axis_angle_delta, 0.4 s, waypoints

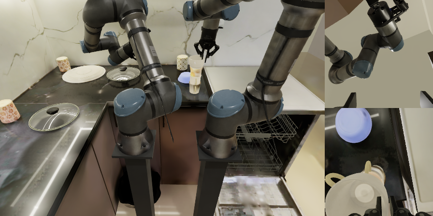R 443 -148 205, 4 8 -100, -17 -98 -8, 15. L 449 145 333, -29 -79 54, 88 1 48, 87. Camera -560 5 579, 82 7 -57, 7 -100 -3

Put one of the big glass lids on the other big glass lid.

right position: 0.0 0.0 0.7; rotation: -0.21 0.98 -0.02 0.2; gripper: 8.6
left position: 0.0 0.0 0.0; gripper: 8.8
